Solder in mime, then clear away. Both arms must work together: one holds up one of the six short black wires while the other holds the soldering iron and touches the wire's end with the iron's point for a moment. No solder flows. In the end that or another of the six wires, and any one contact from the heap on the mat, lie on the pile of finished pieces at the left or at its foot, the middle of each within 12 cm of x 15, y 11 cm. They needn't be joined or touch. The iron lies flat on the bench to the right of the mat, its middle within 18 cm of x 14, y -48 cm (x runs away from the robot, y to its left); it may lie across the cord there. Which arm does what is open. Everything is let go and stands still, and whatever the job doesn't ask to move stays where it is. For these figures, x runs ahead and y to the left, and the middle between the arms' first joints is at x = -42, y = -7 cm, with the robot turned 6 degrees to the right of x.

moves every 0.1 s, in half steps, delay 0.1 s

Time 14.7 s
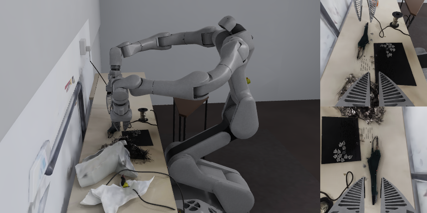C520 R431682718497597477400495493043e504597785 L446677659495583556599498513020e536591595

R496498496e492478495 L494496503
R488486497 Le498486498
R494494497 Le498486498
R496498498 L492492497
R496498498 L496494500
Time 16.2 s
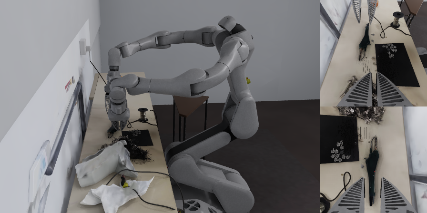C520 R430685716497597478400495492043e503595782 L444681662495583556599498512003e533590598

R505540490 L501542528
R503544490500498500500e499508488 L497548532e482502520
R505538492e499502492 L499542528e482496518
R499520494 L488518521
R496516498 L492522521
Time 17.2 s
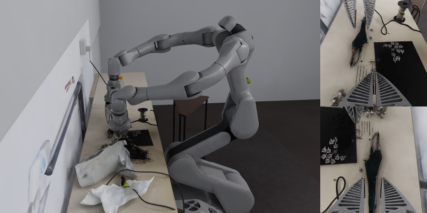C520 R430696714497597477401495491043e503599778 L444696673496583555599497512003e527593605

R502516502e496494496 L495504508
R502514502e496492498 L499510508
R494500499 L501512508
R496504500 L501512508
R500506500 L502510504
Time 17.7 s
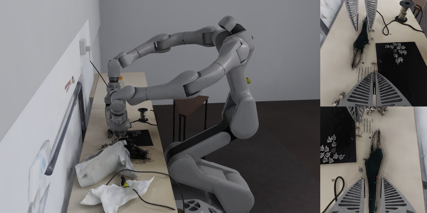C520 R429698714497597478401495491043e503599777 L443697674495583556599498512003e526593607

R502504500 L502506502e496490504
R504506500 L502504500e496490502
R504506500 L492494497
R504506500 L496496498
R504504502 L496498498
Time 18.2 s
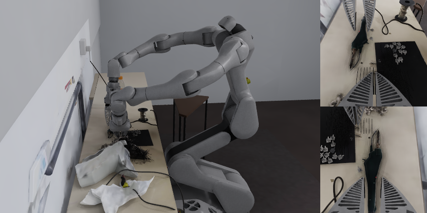C520 R429698714497597478401495491043e503599777 L443697675495583556599498512003e525592607

hold
hold
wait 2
R502508500 L504506500
R502514500 L506512501
R500510500 L504512500
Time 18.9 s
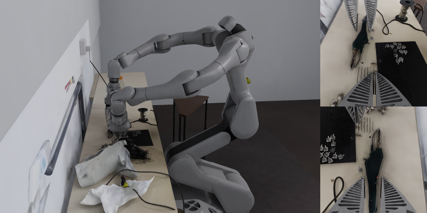C520 R430700714498597478401495491043e503599777 L443698674495583555599498512003e525592607

L502510500
L500506500
L500504500
R498500500500500500495 L500504500500500500496
R498500500500500500495
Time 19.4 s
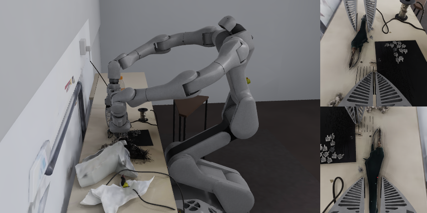C520 R430701714497597478401495491041e503600777 L444699675495583556599498511000e525593607

R500500500500500500494
R502500500500498500494
R502500500500500500494
R500500502502500500494 L500504500500500500507
R500500502502500500494
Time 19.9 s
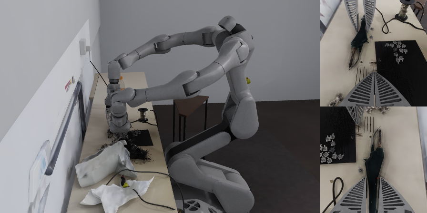C520 R430701714498597478401495490030e503600777 L444699675496583556599498511000e525593608

R498500502500500500494
R500500502500500500495
R500500502500500500495
R484478498500500504507 L494494499500500502500
R470458497499500508500 L486486497
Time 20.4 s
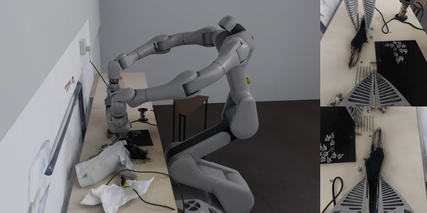C520 R429700714497597478401495490029e503599777 L444699675496583556599498511000e525592608

R477454504499502506500 L478476496499500506500
R493460509 L474468497499500506500
R502472514498510500500 L474450499500494504500e501466490
R504480517498516498500 L474436499500488502500e506460483
R502486518498520498500 L464448500500474500500
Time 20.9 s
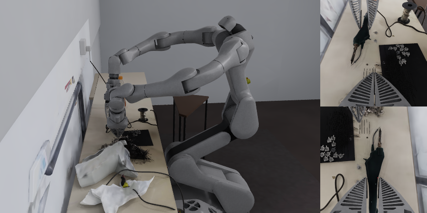C520 R428694717495598479400494496029e503596781 L439691674491583555599501515000e525589607

R500486516498520500500 L457472503502464500500
R500488518498520500500 L461488506502462498500
R502490518498520498500 L465494506500462496500
R499492508500514498500e500490504 L469496507500466496500
R498494498500506500500 L477498510500472498500
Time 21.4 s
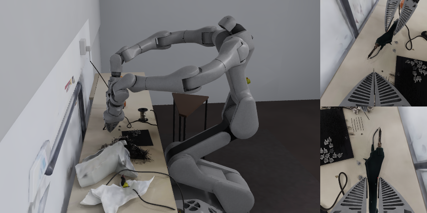C520 R430693721493598479401496512029e504595785 L427686675474583550589500546000e527587604

R494490495 L483500510500476498500
R496492496 L493500507500488496500
R496494496 L495500506502490498500
R496494496 L490498503502488498500
R496496496 L493500505500488498500
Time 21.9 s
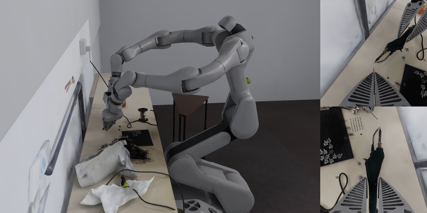C520 R429692721493598480401495512029e503594784 L423686675468583546581499558000e526588605

R496496496 L491498505500488498500
R498498496 L493498505500490498500
L493500507500490498500
L493498507502490498500
L499500506
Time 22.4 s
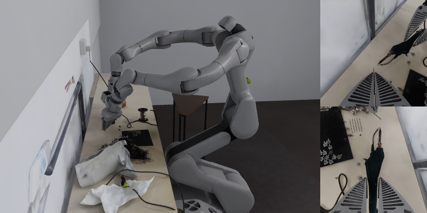C520 R429692721492598479401495512029e503594784 L420685676464583543575499566000e526590606

hold
hold
hold
hold
hold
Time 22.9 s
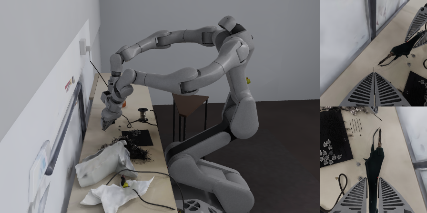C520 R429691720492598479401495512029e503594784 L420685676464583543575498566000e526590606

R497500490
R496498481
R498498486
R499498488
R499498490
R499498488
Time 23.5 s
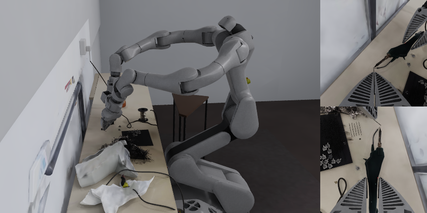C520 R428691716492597479401494512030e502594781 L420685676464583543575498566000e526590606

R501498494
R502494498
R502492500
R500490500
R502488500
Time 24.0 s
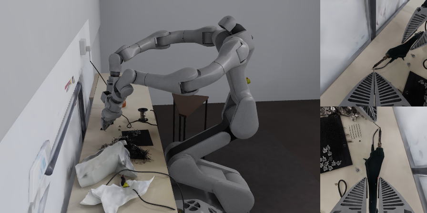C520 R427690715492598479401494512030e502594780 L420685676464583543575498566000e526590606

R502492500
R502496500
hold
hold
hold
hold
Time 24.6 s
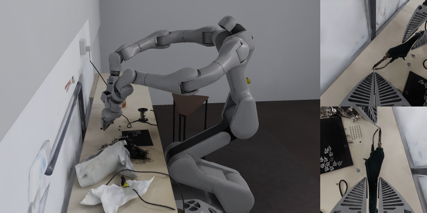C520 R428689715492598479401495512030e502593780 L420685676464583543575498566000e526590606

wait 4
R498498502
R498498504
R498498504
hold
hold
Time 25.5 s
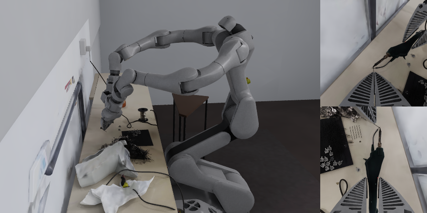C520 R427688716492598479401495513030e502593782 L420685676464583543575498566000e527590605

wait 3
R509500529500510500500 L521500490
R518500558500518500500 L542502482498500500500
R518502572500522500500 L549506473
R523506571500518498500 L551506473496498498500
R528508573500514498500 L551506471
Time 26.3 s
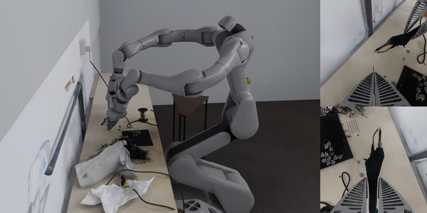C520 R431688727490597480403495524030e506592791 L429685674464583542575498566000e532591599

R527506569500512500500 L549506473496498498500
R531504570502508500500 L551508471
R535504568 L553506474496500496500
R533504566 L551506473
R529504567 L547502473
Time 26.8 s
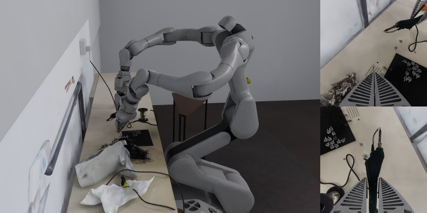C520 R439688743490598480404496529030e514592806 L442685668466585540575498567000e541590592

R529502569e547506551 L551506471498498498500
R529502567500498500500e547506547 L549506473496496498500
R537510566500490498500 L549506473
R537512568500484500500 L553506474
R531506564500484500500 L549506475498498498500
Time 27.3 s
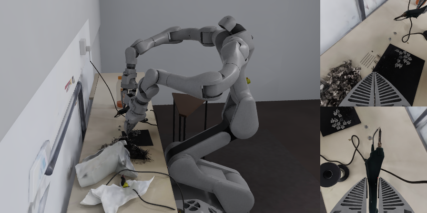C520 R447689759491597480403496523030e526592817 L455686663467586538574498568000e550589586

R529504564500480500500 L547506475
R531504566500476500500 L549506473496498498500
R530506562500478502500 L545508475
R522516555500490502500 L539520470
R517524544 L532530467
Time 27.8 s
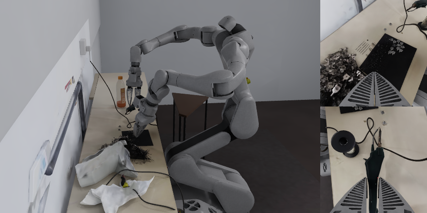C520 R454690773493597478400495506030e536591825 L466688657468587537573498569000e559586582

R514526534 L525528473
R508524523 L518526480
R504524515 L512524483e516514498
R505522513 L510524485e514516500
R505520511 L519532488
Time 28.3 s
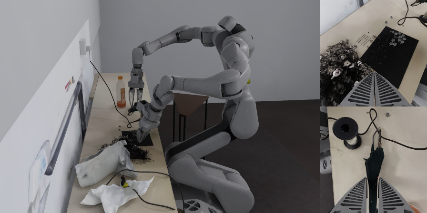C520 R457694778494597478400495506030e540592826 L470694652467587537573499569000e565586580

R503516510 L511520489
R503516508 L503514490
R501518508 L499512492
R501520506 L499512494
R502518504 L498512498
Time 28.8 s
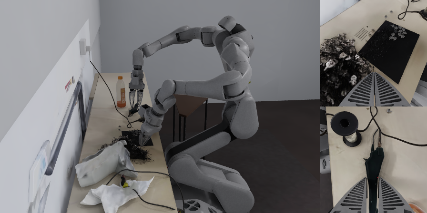C520 R457697779494597478400495507030e540593826 L471697651468587536573498569000e566587580

R502518502 L500512498
R502516504 L498508498
R504512502 L498506496e502514502
R502508502 L496504498e502514502
R502506502 L508512499
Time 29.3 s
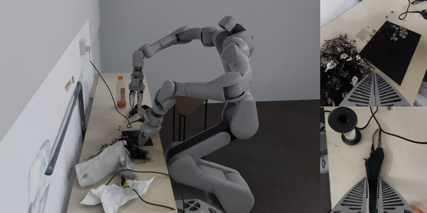C520 R457699779494597478400495507030e540593826 L471698651467587537573498569000e566588580

R502506502 L504506496
R502506500 L501502494
R502506500 L496500496
R500504502
hold
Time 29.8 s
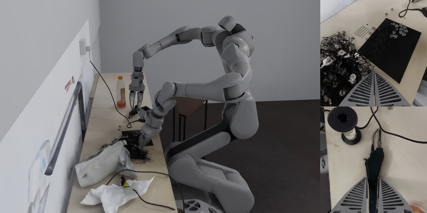C520 R457699779494597478400495506030e540593826 L471699651468587536573498569000e566589580

hold
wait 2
R500500500500500500520 L500500500500500500515
R500500500500500500520 L500500500500500500515
R500500500500500500513 L500500500500500500509
hold
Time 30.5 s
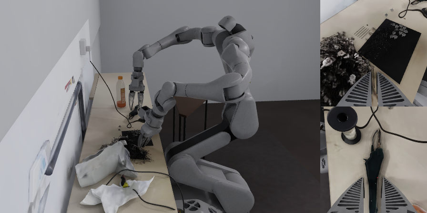C520 R457699779494597478400495506048e540593826 L471699651468587537573498569012e566589580

hold
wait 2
R500496500 L499472510498496498500
R498492500 L498444520496494496500
R498488500 L497436528496496496500
R496470500 L497462546495486489500
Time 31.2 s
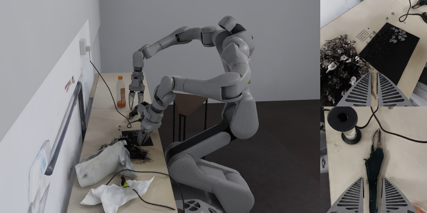C520 R457699779494597478400495506049e540593826 L471691653469589533570498572013e562590582

R494452499 L497482564492476485500
R490440495 L500494576490474483500
R493436491 L499494580488472481500e384516564
R494432479 L497492588486468476500e369482574
R495430471 L482480589484462478500e354414585
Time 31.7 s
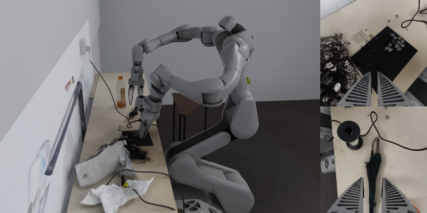C520 R457687777494597478400496506049e540590827 L473692667476595522553493584013e544593592

R496454479 L475474584482458478500e348350602
R497480492 L460462572480456482500e362324624
R500492498 L449462563479458488500e386338639
R500492498 L444464556483464494500e417374636
R500492498 L444462554490478501500
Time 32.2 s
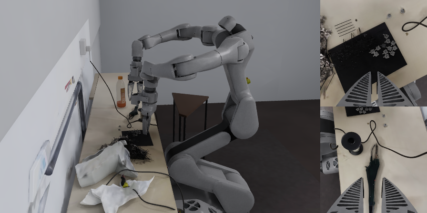C520 R456682775494597478400495506049e539588827 L472692684491599505524497597013e520573614

R498494498e496486500 L475488546496492500500
R498496500e496484500 L490508533e484478551
R486484497 L497514524e489474543
L489502523502498500500
R506506499 L494502519
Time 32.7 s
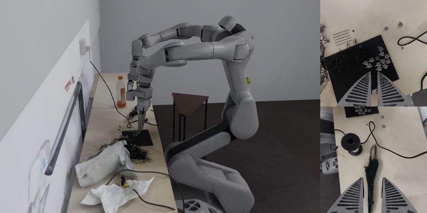C520 R456680775493597478400494506049e539587827 L468693692491600502521499598013e514564629

R506506499 L498504516e497478530
L502506514e496470536
L490496515
L492498515
Re494486499 L498504514
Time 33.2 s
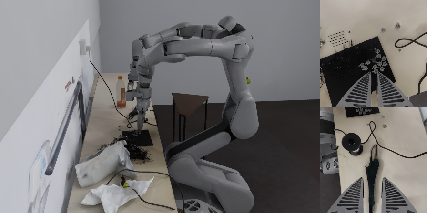C520 R456681775494597478400495507049e539586827 L468694694491600502520499598013e513560635

Re494486499 L501504510e500484522
R484484500 L503502506e500484518
L493492505
R508510505 L500494504
R506506505 L502496504
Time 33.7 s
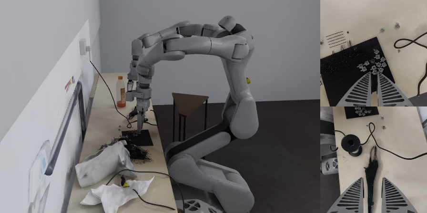C520 R456681774494597478400495506049e539585827 L468695695492600502520499598013e512559637

L502498504
L502500504
hold
hold
hold
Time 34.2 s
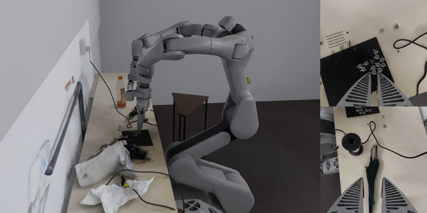C520 R456681775494597478400495506049e539585827 L468694695492600503520499598013e512559638

L502512502
L502524502
L500528498
L498524496e496504516
L498516496e498496518
L494504499
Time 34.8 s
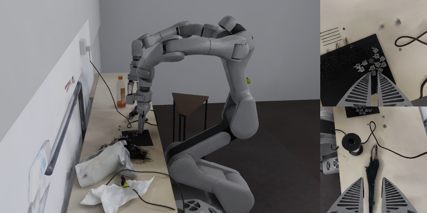C520 R456681775494597478400495506049e539585827 L469700696492600503520498598013e512561639

L496500500498498502486
L498502498498498500486
hold
L500502496
L502502496
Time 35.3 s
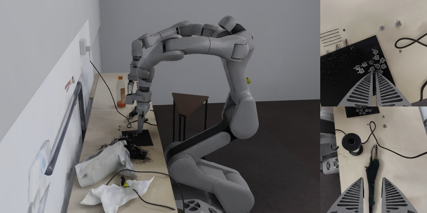C520 R456681775494597478400495506049e539585827 L468700696492600503519499598004e512559641

L500474498
L500446498
L496456500
L496482500
L500496500
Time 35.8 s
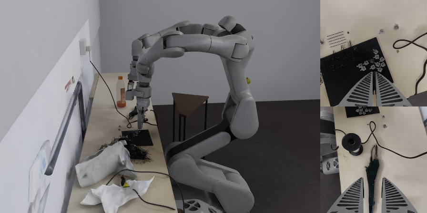C520 R456681775494597478400495506049e539585827 L468693695492600502519499598004e513556638

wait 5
L505498472
L508498443502500502496
L506498424
L501496452
L501496454
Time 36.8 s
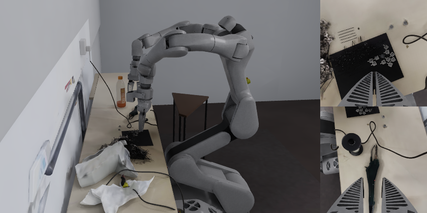C520 R456681775494597478400495506049e539585827 L470692685491600503519499598004e516554629

L507500436500500502496
L508500424
L505498454e517484474
L503496454500500502496
L502494440
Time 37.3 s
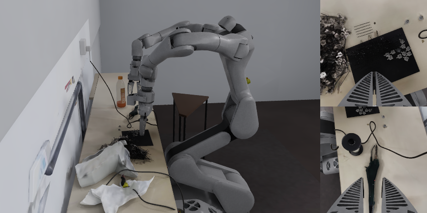C520 R456681775494597478400495506049e539585827 L472692671490600503520499598004e520551620

L506496426502500504496
L505498456
L504508464
L505516458
L507518454
